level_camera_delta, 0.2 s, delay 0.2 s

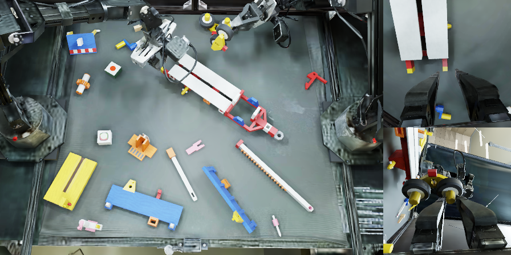R 118 843 625, -78 -7 -62, 22 -96 -17, 15. L -86 912 546, 17 97 -15, -59 -2 -81, 26. Camera 993, 0 93 35, 100 0 0

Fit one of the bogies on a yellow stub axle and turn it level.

R500496500500500501485 L500500500500500500499
